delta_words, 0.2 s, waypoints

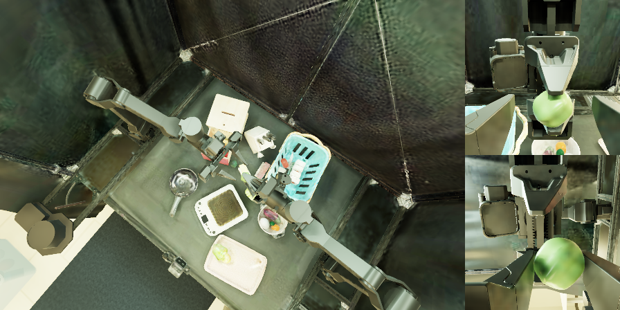R 42 707 120, -79 1 62, -1 100 -4, 28. L 22 697 139, 78 -1 -62, -62 -3 -78, 55. Camera 971, 0 96 26, 100 0 0

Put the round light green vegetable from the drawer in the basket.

R right 25 down 4 near 12 tipnear 6 cw 1 tipright 3 close 10 L left 25 down 4 away 27 tipaway 1 ccw 1 tipleft 4 open 1
